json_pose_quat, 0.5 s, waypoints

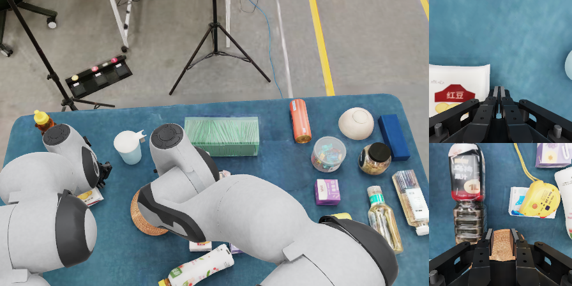R 466 63 150, 0 -1 -100, -99 -10 0, 24. L 558 341 28, 3 -5 -100, 53 -85 5, 2. Camera 54 -42 1178, 49 1 -87, -2 -100 -2
{"right": {"position": [0.466, 0.063, 0.150], "rotation": [0.002, 0.742, -0.670, 0.002], "gripper": 0.024}, "left": {"position": [0.558, 0.341, 0.028], "rotation": [0.026, 0.961, 0.277, 0.006], "gripper": 0.002}}

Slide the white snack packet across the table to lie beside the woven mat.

{"right": {"rotation": [0.001, 0.743, -0.670, 0.003]}, "left": {"position": [0.561, 0.341, 0.028], "rotation": [0.025, 0.962, 0.272, 0.006], "gripper": 0.000}}
